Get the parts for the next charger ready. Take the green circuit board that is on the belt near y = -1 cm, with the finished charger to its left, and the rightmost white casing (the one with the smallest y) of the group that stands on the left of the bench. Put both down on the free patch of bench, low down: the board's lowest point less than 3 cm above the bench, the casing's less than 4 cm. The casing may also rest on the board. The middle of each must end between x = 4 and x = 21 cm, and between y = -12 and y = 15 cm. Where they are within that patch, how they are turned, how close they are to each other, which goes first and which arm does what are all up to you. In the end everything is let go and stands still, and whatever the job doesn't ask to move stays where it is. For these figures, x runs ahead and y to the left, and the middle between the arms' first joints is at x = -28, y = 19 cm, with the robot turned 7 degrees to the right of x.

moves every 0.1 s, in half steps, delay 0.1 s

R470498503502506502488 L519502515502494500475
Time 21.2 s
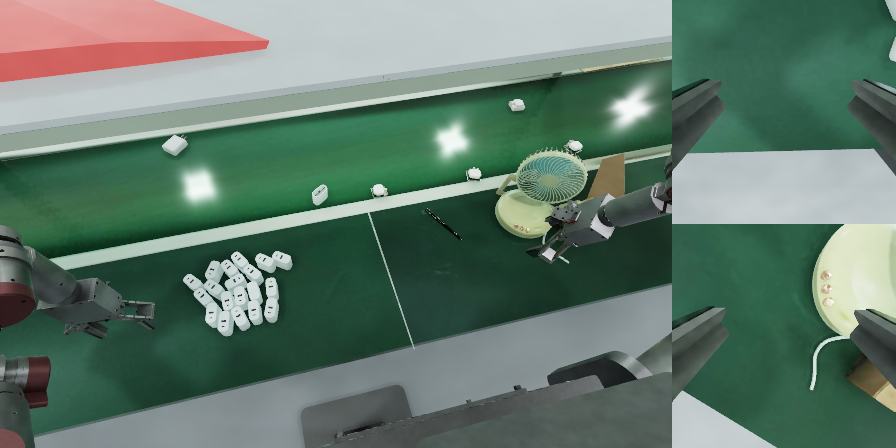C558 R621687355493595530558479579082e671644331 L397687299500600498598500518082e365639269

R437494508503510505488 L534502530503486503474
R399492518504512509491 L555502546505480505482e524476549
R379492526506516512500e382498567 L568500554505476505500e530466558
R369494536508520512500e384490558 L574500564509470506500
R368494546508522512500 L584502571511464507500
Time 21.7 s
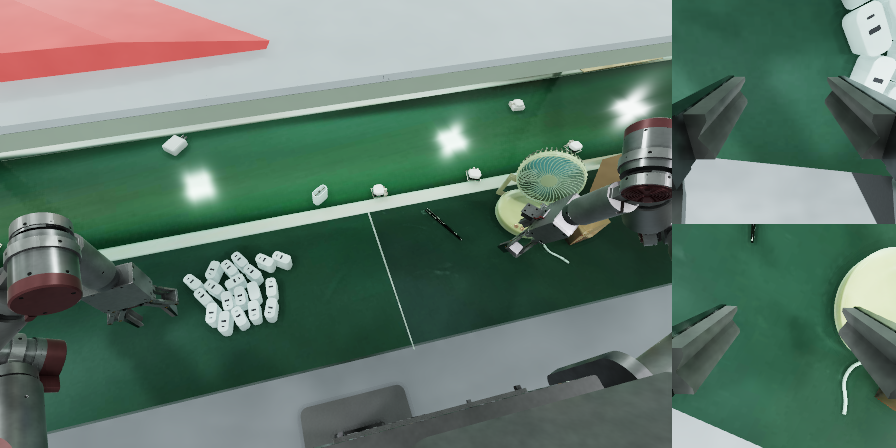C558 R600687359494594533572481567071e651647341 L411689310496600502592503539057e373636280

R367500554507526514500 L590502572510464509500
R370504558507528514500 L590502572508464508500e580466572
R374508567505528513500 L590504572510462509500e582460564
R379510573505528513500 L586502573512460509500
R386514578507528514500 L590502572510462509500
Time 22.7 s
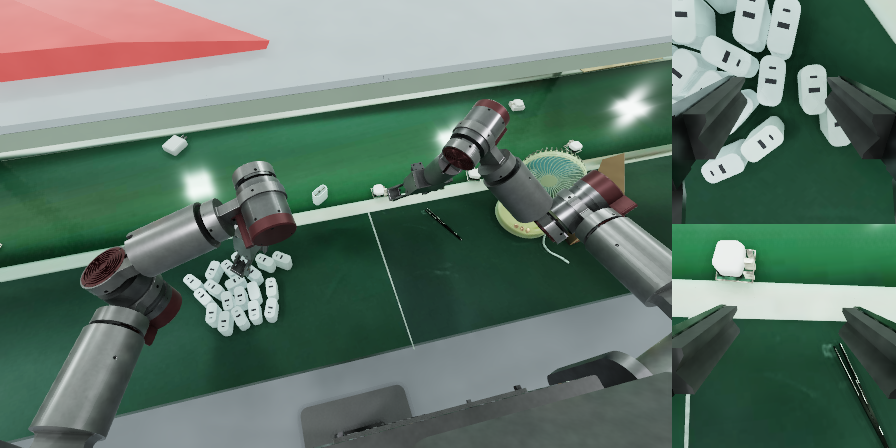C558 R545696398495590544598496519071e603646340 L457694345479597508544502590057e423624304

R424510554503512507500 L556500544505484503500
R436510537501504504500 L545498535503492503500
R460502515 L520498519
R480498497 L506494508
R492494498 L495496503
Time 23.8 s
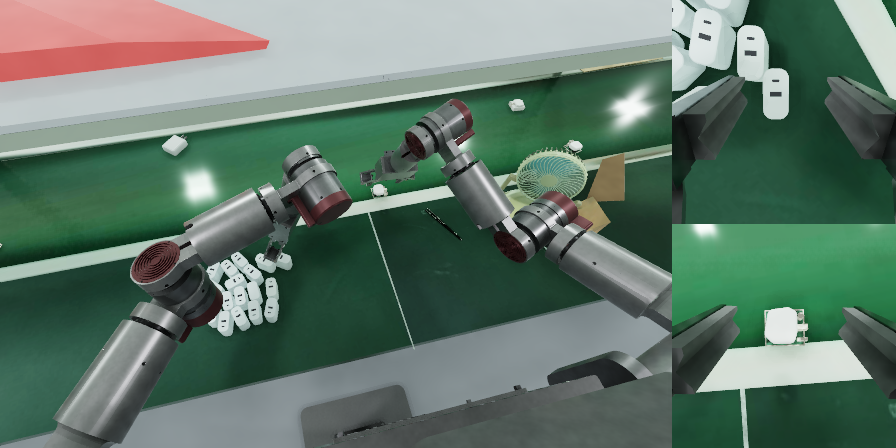C558 R533698407494589545599500513071e585643330 L467694352477597509537500593057e441619303

hold
hold
R498512500498498500500 L506508491500500500488
R498522498496496499500 L515516481500502500488
R498530500496494499500 L512528482500502500492
R498532502496494499500 L507536487
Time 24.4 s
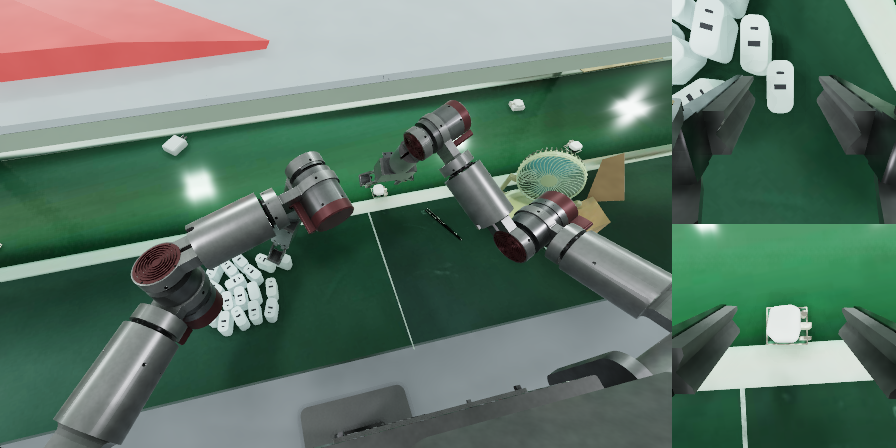C558 R532701407493590544599500516071e585643330 L469697349477597509537500593046e440621302

R499530504 L503538495
R499524506 L500536498e494506499
R499518504 L498528498e494500501
R501514504 L498520500
R502508502500500500460 L500512500500500500464
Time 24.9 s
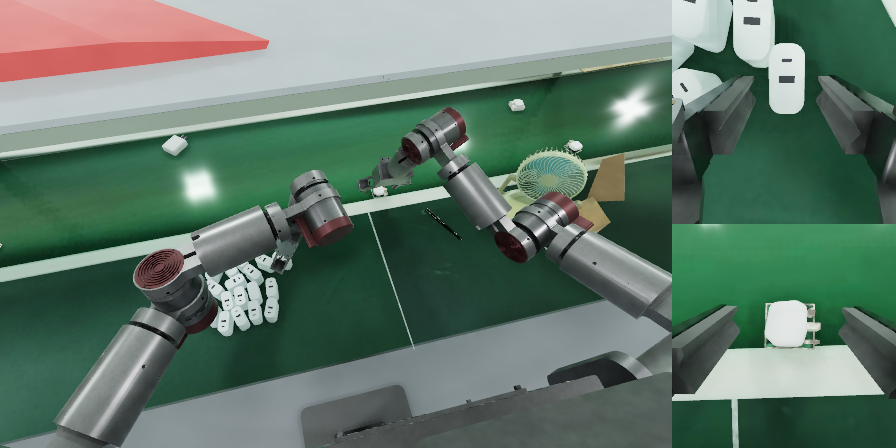C558 R532707408493590542599500517071e586644330 L469704349477597509537500593046e439623302

R502502500500500500460e494500492 L500504498500500500464
R500500500500500500469e492498492 L500500500500500500476
R498502498498500500488 L500500500500500500488
R498500500500500500489 L500500500500500500488
R500500502500500500489 L500500500500500500488
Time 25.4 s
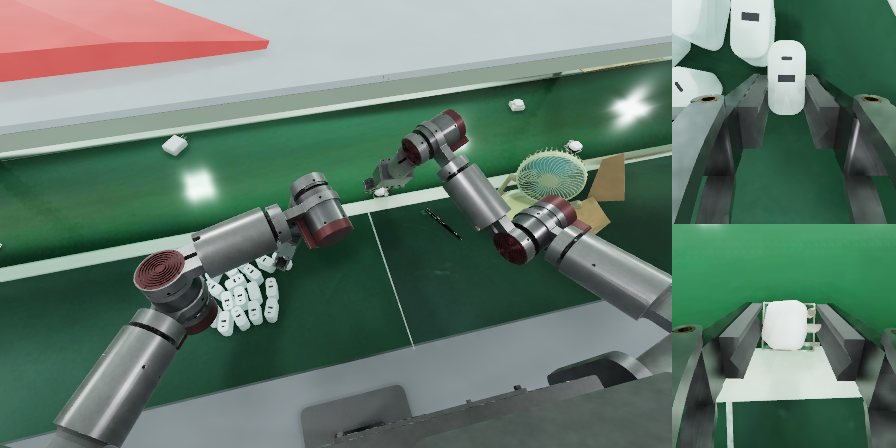C558 R533708408493591542599500517039e585644329 L469705348477597509537500593023e439624302

R500502500500500500489
hold
hold
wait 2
R500486500 L500486500
R500474498 L500474500
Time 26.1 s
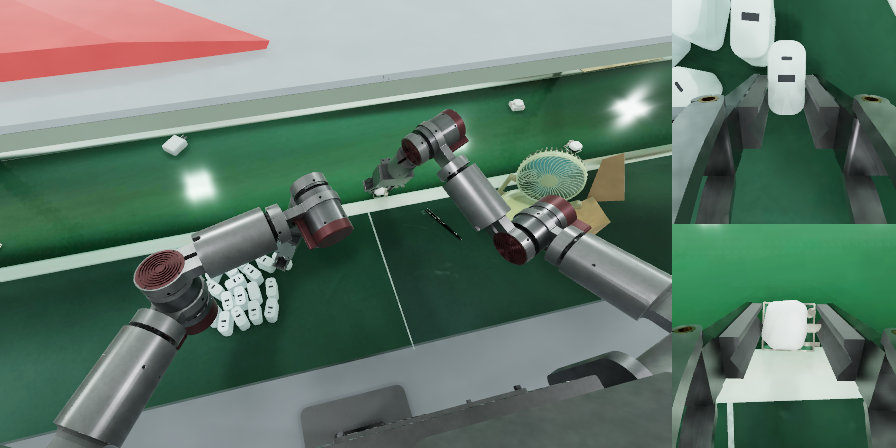C558 R532708408493590542599500517039e585643329 L469704348476597509537500593023e439623302

R503470497 L500458502
R504470493 L500450502
R505474487 L502450502
R508476481 L502456500
R505488487 L502474500e497474505
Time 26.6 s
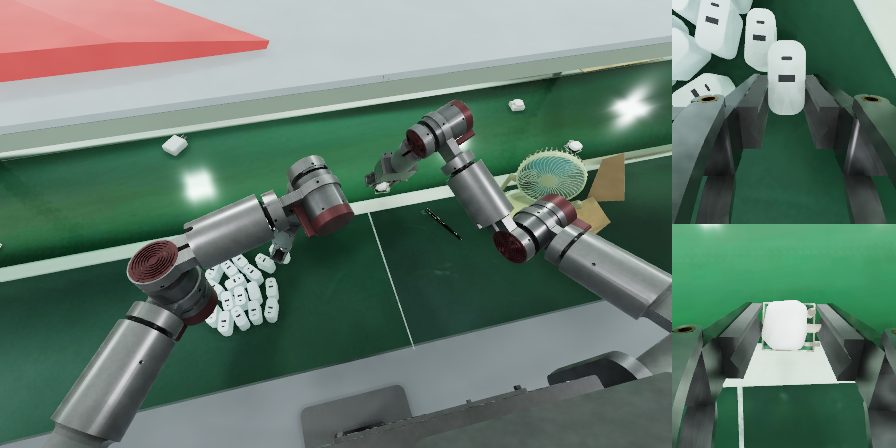C558 R533699406492590543599500517039e585643330 L469693349476597509536500593023e439618303

R501500496 L500490502e495482503
R500502500 L497498503
hold
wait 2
R507500487500498500490 L522500503500520500490
R512500474500494500490 L545500508500538500490
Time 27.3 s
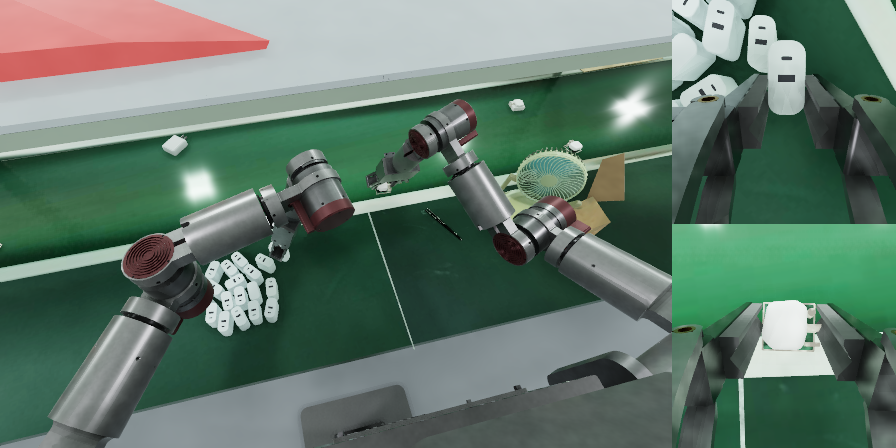C558 R534699404492590543598500518039e586645328 L470692349477597510542501591023e440615303

R516502465498492500490 L553500510500546500490
R517504461498492500490 L554498508500548500490
R518504457500492500490 L549498509500548500490
R521506452500490500490 L547500509500548500490
R524506450500488500490 L545500508500548498490e498486502
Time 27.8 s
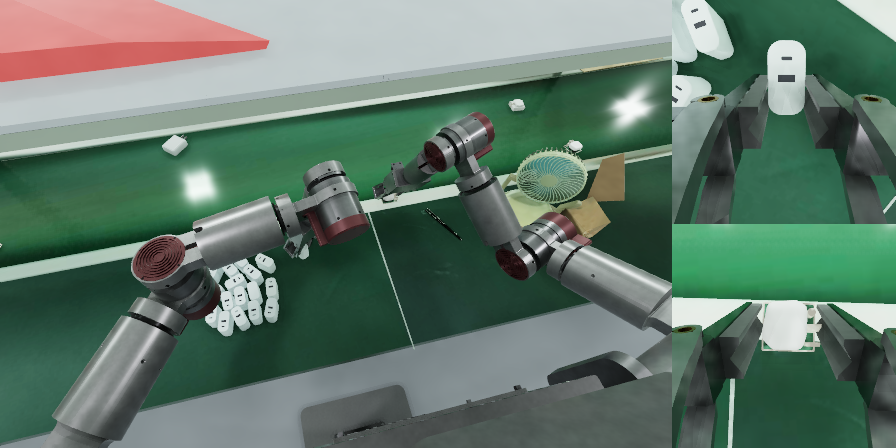C558 R538699394489590542597500526039e590654324 L483692351484597519577501563023e443614303

R524506450498488500490 L545500508500550498490e495484503
R521508454498490500490 L543498510502548500490
R520510459500492500490 L545498508502548500490
R517512463500492500490 L547500509500548500490
R516514467500492500490 L549504509500548498490
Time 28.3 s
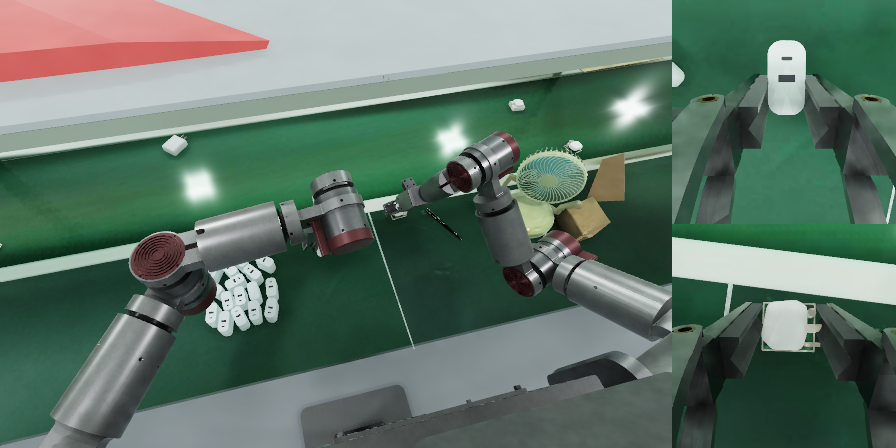C558 R542700383485590540594500535039e595662319 L495692353494597524598500521023e444612302

R513518472 L550512507500548498490
R512522476 L549518509500546500490e513496495
R508524481 L541530507500530500490e525500491
R507524485 L534536506500516500490
R504522491 L522540501500508500490
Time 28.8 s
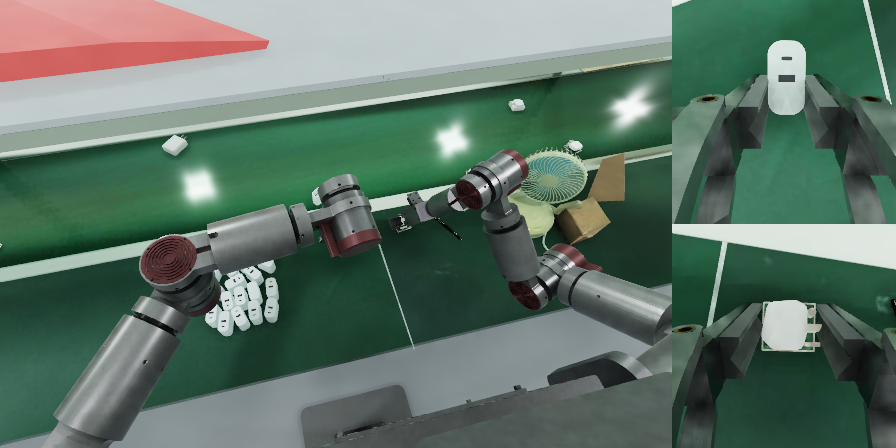C558 R545705377484590540593500537039e599667315 L506698355503597525599500487023e447613301

R503520495 L515540497
R503514497 L507530497
R500512498 L502522498
R500506500 L500512500
Re506498508 L500504500e502492500
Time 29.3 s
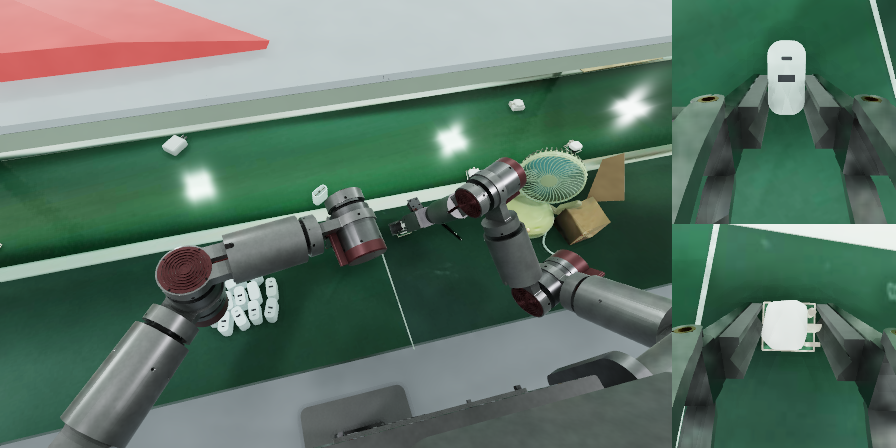C558 R546708376484590540593500537039e600669313 L508705355504597525599500486023e450617300

Re506498510 Le502490500
hold
hold
hold
R500500500500498500522 L500500500500500500522
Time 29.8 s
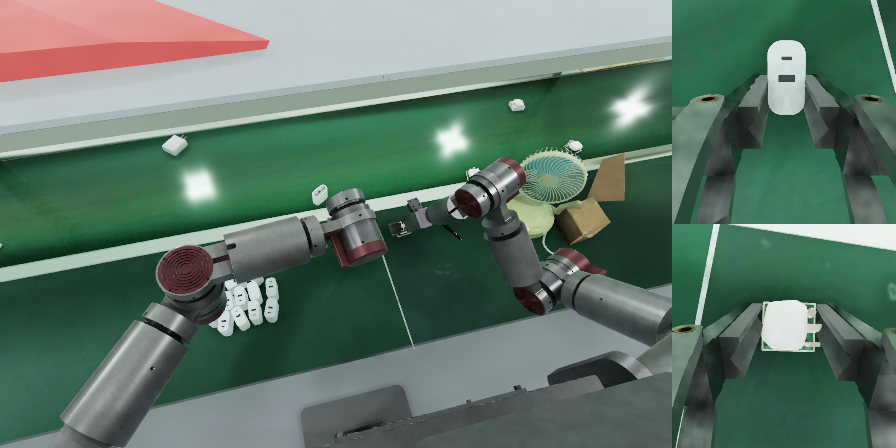C558 R545708376484590540593500537039e601669314 L509705355504597525599500486023e451616300

R500500500500498500522 L500500500500500500522
R500500500500500500517 L500500500500500500517
hold
hold
hold
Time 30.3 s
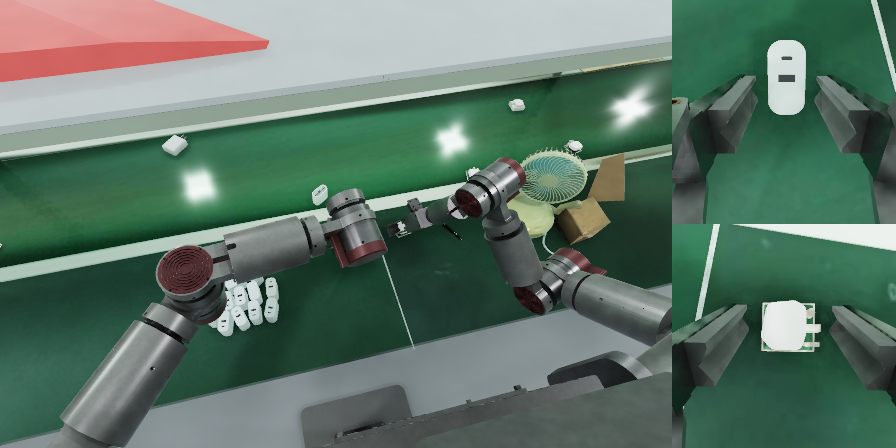C558 R545709376484590540593500538060e601668315 L509705355504597525599500486043e451615300

hold
R501484496 L500484500
R504468493 L500468500
R505442489 L500444502
R506424483 L500428502
R504424484 L502428502
R503434488 L502436502
